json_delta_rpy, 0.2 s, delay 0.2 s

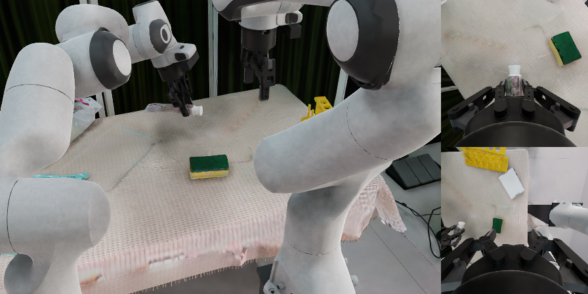R 323 -252 304, -2 0 -100, -100 -1 2, 85. L 653 -170 84, -19 -28 -94, -83 55 0, 36. Camera -592 142 836, 78 -26 -57, -32 -95 1

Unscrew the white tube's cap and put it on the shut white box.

{"right": {"position": {"x": 28.7, "y": 7.0, "z": -11.7}, "rotation": {"roll": 6.7, "pitch": -1.9, "yaw": -0.2}, "grip": 0.59}, "left": {"position": {"x": -17.9, "y": 18.7, "z": 17.0}, "rotation": {"roll": -6.8, "pitch": 2.7, "yaw": 3.4}, "grip": 0.00}}
